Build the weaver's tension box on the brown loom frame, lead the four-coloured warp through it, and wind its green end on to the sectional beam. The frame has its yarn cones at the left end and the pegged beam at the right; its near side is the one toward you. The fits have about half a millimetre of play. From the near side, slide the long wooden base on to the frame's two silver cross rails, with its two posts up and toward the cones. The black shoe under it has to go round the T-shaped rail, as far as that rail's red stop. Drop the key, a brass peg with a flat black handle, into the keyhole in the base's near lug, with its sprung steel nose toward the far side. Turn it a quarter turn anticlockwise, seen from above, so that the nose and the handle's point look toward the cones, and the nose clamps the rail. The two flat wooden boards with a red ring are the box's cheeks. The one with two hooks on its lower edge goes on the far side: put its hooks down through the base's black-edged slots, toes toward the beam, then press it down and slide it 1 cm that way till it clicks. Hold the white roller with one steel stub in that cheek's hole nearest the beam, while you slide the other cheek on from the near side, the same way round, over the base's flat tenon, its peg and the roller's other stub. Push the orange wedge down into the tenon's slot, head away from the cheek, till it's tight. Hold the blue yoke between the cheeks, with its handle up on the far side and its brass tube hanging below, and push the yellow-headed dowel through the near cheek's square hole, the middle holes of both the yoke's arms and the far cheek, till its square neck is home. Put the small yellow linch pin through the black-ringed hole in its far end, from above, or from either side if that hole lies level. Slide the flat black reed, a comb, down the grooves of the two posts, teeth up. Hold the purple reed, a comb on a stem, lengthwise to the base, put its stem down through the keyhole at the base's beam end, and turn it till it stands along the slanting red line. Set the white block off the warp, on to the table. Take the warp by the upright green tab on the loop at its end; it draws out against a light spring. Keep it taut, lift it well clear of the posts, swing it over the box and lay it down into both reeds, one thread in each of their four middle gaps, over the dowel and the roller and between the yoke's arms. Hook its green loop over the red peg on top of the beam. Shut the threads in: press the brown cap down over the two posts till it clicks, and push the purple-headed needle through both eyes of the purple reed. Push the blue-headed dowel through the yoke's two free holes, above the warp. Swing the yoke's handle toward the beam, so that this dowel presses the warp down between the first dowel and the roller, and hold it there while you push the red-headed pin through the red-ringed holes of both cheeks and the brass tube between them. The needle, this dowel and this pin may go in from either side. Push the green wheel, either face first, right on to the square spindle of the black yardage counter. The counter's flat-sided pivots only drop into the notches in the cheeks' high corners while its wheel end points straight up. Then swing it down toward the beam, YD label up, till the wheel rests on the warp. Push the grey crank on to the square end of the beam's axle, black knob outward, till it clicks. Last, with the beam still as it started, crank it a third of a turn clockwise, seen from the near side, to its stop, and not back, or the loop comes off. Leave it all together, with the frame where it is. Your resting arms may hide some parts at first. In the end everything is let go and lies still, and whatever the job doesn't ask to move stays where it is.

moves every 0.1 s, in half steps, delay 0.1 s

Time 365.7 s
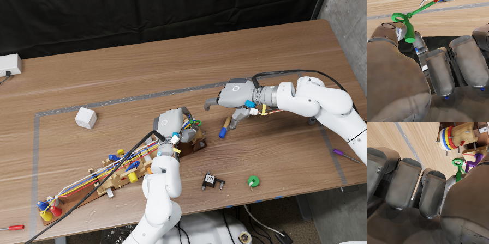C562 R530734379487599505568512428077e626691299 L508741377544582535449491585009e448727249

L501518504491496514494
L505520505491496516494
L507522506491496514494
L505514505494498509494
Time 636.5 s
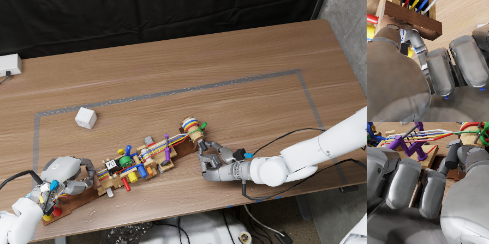C562 R518759365446503584573452549014e609648326 L432753337537592509482498598000e406690211

R521500517490504520490e558544467 L498522489
R521502518490506520490 L498522487
R517504516490504520490 L498522487
R517504516492504521490 L498522487
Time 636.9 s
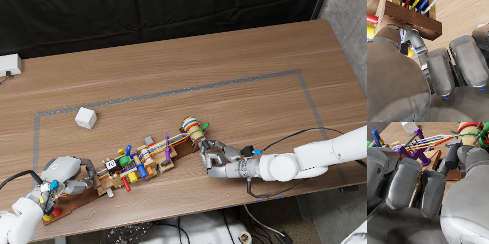C562 R520759366446503584579467552014e617655321 L432753337537592509482497598000e406690211

R521506517492504521490e525544479 L498522487
R519506516490504520490e520546480 L498522487
R521506517490504520490 L498522487
R520508514490504520490 L498522487
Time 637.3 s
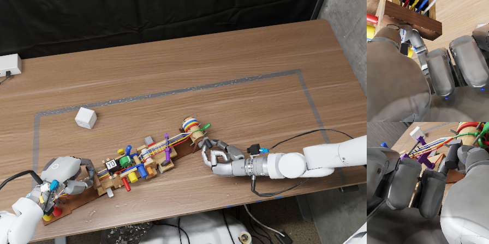C562 R522759367445501584582484554014e619663318 L432753337537592509482497598000e406690211

R521510517490504520490 L497522487
R519510516490504520490 L497524487
R521512517490506518490 L497524487
R523514517490506518490 L497524487
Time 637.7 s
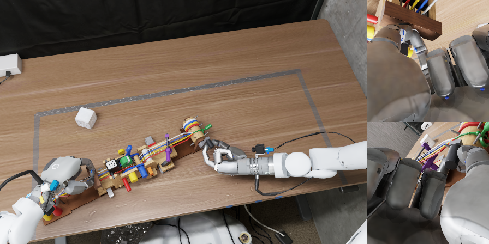C562 R523760367445499583583501555014e618671317 L432753337537592509482497598000e406690211

R519512516494504511490 L497524487
R517512516 L497524487
R512506513 L497524487
R510506512502506498490 L497524487
